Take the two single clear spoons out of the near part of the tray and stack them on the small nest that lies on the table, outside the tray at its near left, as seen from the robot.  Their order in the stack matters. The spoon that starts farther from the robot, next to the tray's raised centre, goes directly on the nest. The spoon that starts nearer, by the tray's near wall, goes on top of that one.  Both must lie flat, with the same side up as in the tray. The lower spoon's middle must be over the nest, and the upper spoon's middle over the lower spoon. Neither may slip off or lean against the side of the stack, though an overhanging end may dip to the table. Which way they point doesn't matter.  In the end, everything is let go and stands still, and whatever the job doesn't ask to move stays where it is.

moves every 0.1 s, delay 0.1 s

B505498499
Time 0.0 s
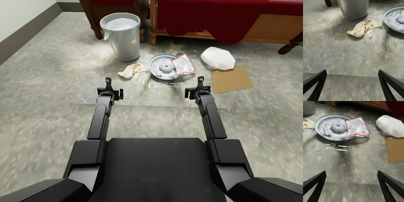C561 R565631346507554584599486501099e573606229 L429633345488556582599515504099e427606228

B510497497
B514496495
B518494495
B520493494
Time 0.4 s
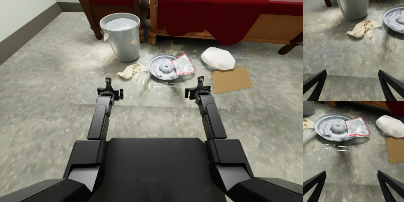C561 R565631346507554584599486501099e573606229 L429633345488556582599515504099e427606228

B520493494
B520493494
B520493494
B520493494
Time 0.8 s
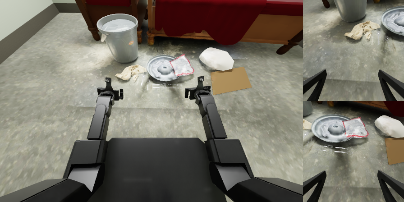C561 R565631346507554584599486501099e573606229 L429633345488556582599515504099e427606228

B520493494
B520493494
B520493494
B520493494
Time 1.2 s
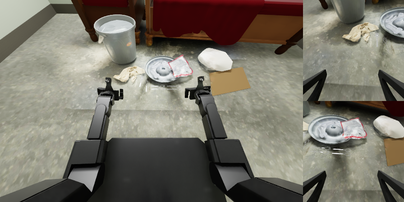C561 R565631346507554584599486501099e573606229 L429633345488556582599515504099e427606228

B520493494
B520493494
B520493494
B520493494
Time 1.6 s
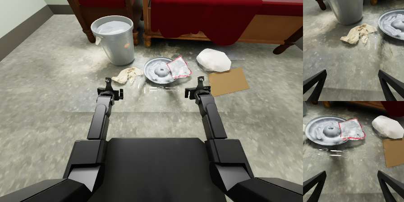C561 R565631346507554584599486501099e573606229 L429633345488556582599515504099e427606228

B520493494
B520493494
B520493494
B520493494
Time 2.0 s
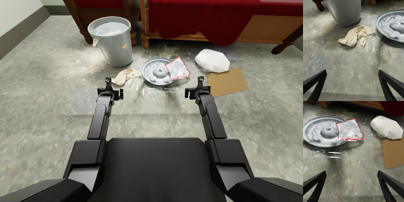C561 R565631346507554584599486501099e573606229 L429633345488556582599515504099e427606228

B520493494
B520493494
B520493494
B520493494
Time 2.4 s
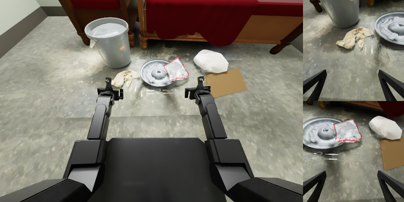C561 R565631346507554584599486501099e573606229 L429633345488556582599515504099e427606228

B520493494
B519493494
B519493494
B520493494
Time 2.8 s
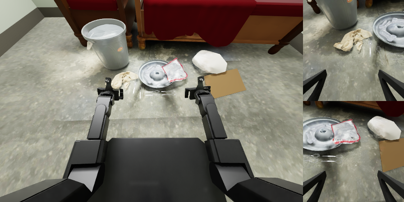C561 R565631346507554584599486501099e573606229 L429633345488556582599515504099e427606228

B520493494
B520493494
B520493494
B520493494
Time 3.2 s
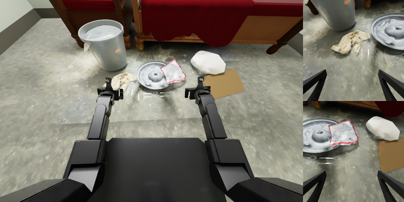C561 R565631346507554584599486501099e573606229 L429633345488556582599515504099e427606228

B520493494
B520493494
B520493494
B520493494
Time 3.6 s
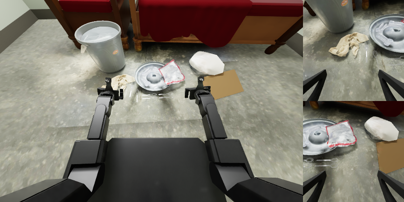C561 R565631346507554584599486501099e573606229 L429633345488556582599515504099e427606228

B520493494
B520493494
B520493494
B520493494
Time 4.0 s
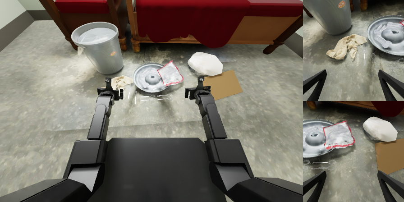C561 R565631346507554584599486501099e573606229 L429633345488556582599515504099e427606228

B520493494
B520493494
B520493494
B520493494
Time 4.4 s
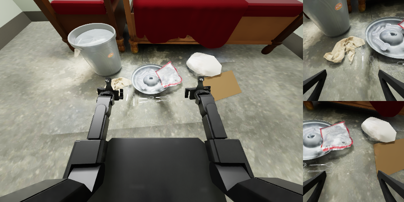C561 R565631346507554584599486501099e573606229 L429633345488556582599515504099e427606228

B520493494
B520493494
B520493494
B520493494
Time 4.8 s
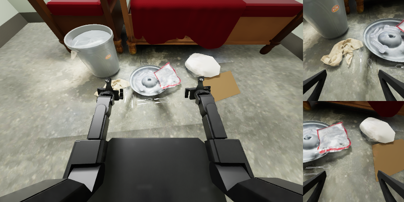C561 R565631346507554584599486501099e573606229 L429633345488556582599515504099e427606228

B520493494
B520493494
B520493494
B520493494
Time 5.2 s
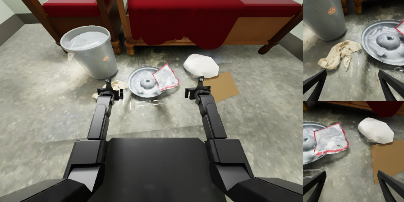C561 R565631346507554584599486501099e573606229 L429633345488556582599515504099e427606228

B520493494
B520493494
B520493494
B520493494
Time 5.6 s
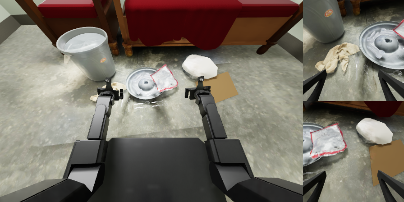C561 R565631346507554584599486501099e573606229 L429633345488556582599515504099e427606228

B520493494
B520493494
B520493494
B520493494
